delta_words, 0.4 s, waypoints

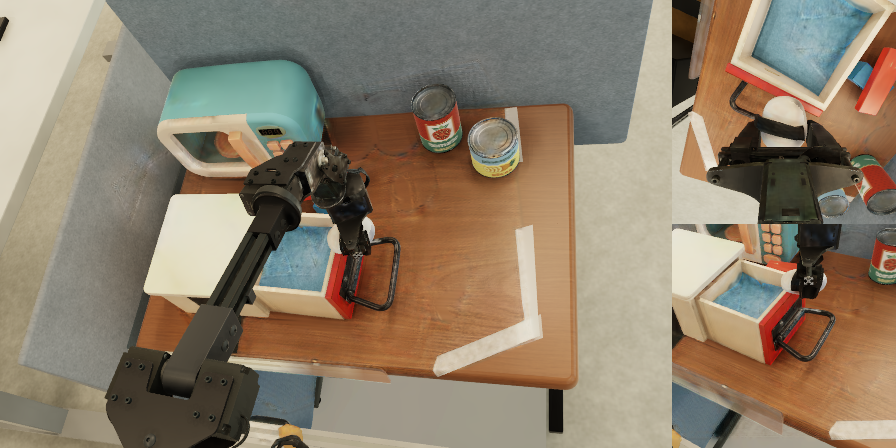R -172 630 334, 0 100 1, -26 -1 97, 45. Camera 744, -26 85 47, 96 29 0

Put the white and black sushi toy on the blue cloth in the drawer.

R left 58 up 8 away 2 ccw 6 close 5
